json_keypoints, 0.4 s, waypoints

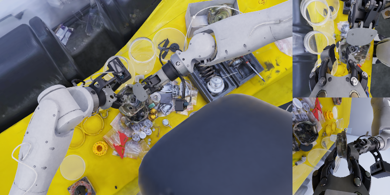R 333 -24 195, -1 94 -35, -2 35 94, 28. L 375 8 192, 0 -65 -76, -100 -6 5, 29. Camera 198 37 979, 15 -10 -98, -55 -84 0
{"right": {"points": [334.6, -136.1, 236.8, 333.9, -32.3, 171.9, 332.9, -15.3, 217.1]}, "left": {"points": [375.0, 85.4, 283.2, 350.3, 6.3, 193.0, 398.9, 9.1, 190.4]}}

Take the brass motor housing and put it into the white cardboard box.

{"right": {"points": [330.8, -150.0, 243.9, 333.3, -42.1, 190.5, 334.1, -34.8, 209.1]}, "left": {"points": [375.0, 111.7, 306.3, 349.0, 31.2, 217.6, 398.4, 35.4, 213.3]}}
